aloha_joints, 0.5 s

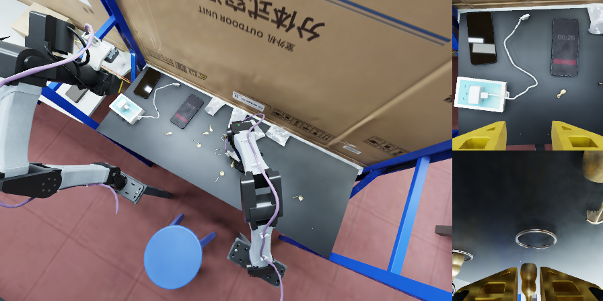R joints 37 132 98 -83 19 -36, 296 -153 32, -14 -51 -85, 97 -22 -3, 10. L joints 12 77 99 -83 7 12, 275 350 322, 49 -2 -87, -3 -100 0, 26. Camera 108 -114 847, 25 12 -96, 47 -88 1
[0.208, 1.336, 1.722, -1.454, 0.116, 0.214, 0.28, 0.648, 2.300, 1.718, -1.446, 0.324, -0.634, 0.11]

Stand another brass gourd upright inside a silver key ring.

[0.208, 1.336, 1.722, -1.454, 0.116, 0.214, 0.28, 0.654, 2.316, 1.712, -1.389, 0.327, -0.625, 0.08]
